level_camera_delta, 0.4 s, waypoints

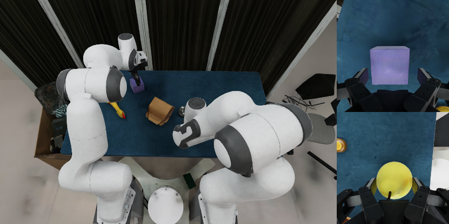R 111 1025 453, 1 100 0, -2 0 -100, 62. L -213 1000 827, 1 100 -1, 42 -1 -91, 85. Camera 1090, -1 86 51, 100 1 0

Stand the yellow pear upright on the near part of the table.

R492499513501499501460 L500503504501499501500
